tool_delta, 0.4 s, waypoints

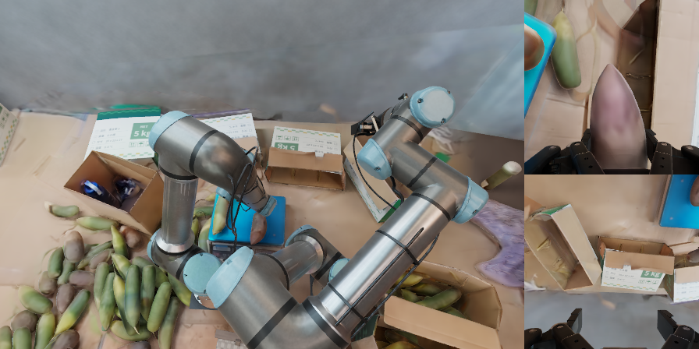R 320 643 525, 1 86 50, -100 0 2, 88. L -104 1100 693, -12 88 45, -23 -47 85, 63. Camera 1272, -1 86 51, 100 1 0

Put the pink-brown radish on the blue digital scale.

R500500500500500500501 L494443489514518454459
